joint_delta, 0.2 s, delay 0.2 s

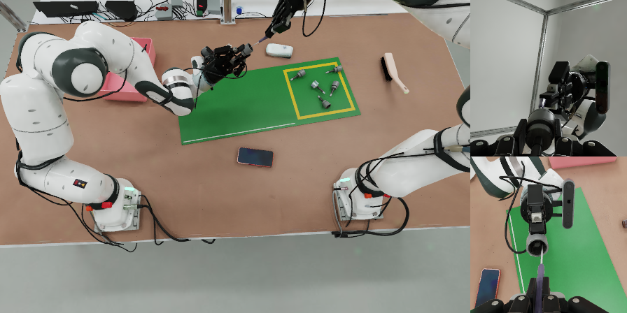R joints 37 -4 -5 -108 29 113 -59, 439 -120 433, -7 48 -87, 99 -9 -14, 10. L joints -22 35 -19 -121 -135 78 65, 429 -39 365, 9 -78 62, 16 63 76, 32. Camera -174 26 1018, 31 -2 -95, -4 -100 1

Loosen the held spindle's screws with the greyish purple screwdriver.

R506458508441484563417490 L517515475511509498333468
